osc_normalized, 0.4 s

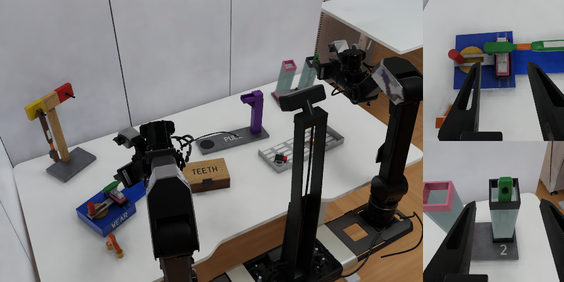R 433 -422 196, 96 -23 -13, -24 -97 -1, 59. L 283 338 171, 73 36 -58, 36 -93 -12, 45. Camera -504 504 922, 68 -36 -65, -48 -88 -1

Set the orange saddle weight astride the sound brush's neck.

[0.000, 0.000, 0.000, 0.000, 0.000, 0.000, -0.23, -0.213, 0.247, -0.155, -0.071, 0.153, 0.013, 0.05]
